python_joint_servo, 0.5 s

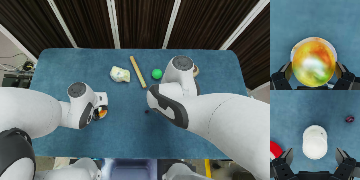R joints -11 -5 25 -152 3 148 133, 411 -154 124, 0 -1 -100, -23 97 -1, 73. L joints 10 2 -14 -168 3 170 24, 326 223 33, 0 0 -100, -97 -24 0, 73. Camera 141 -8 871, 36 2 -93, 6 -100 0
right.servo_j([-0.194, -0.080, 0.430, -2.652, 0.055, 2.578, 2.314])
right.gripper.move(0.073)
left.servo_j([0.167, 0.028, -0.241, -2.934, 0.048, 2.960, 0.419])
left.gripper.move(0.073)

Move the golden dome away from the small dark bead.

right.servo_j([-0.201, -0.063, 0.434, -2.642, 0.045, 2.581, 2.320])
left.servo_j([0.166, 0.021, -0.242, -2.940, 0.047, 2.961, 0.418])
left.gripper.move(0.055)
